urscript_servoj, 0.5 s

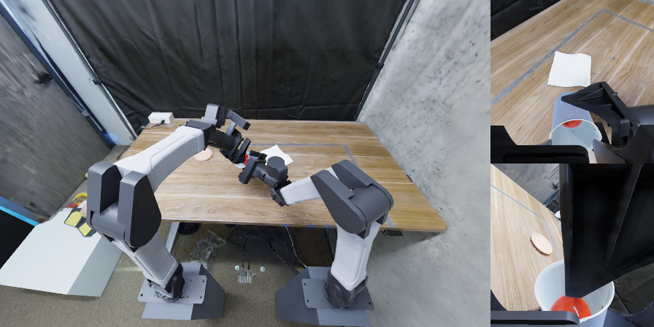R joints 31 112 49 59 -15 -51, 449 27 114, 70 71 -7, 50 -42 76, 66. L joints -18 99 87 -35 23 23, 409 67 168, 48 -56 -68, -76 -65 0, 58. Camera -57 23 636, 68 2 -73, 3 -100 0
servoj([0.5361, 1.9464, 0.8557, 1.0224, -0.2580, -0.8858]) # right
rq_move(27) # right
servoj([-0.3091, 1.7269, 1.5098, -0.6040, 0.3978, 0.4036]) # left
rq_move(55) # left

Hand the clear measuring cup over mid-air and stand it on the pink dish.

servoj([0.5084, 1.9252, 0.8833, 0.9608, -0.3076, -0.6636]) # right
rq_move(64) # right
servoj([-0.2755, 1.7793, 1.6891, -0.7440, 0.4184, 0.4319]) # left
rq_move(149) # left
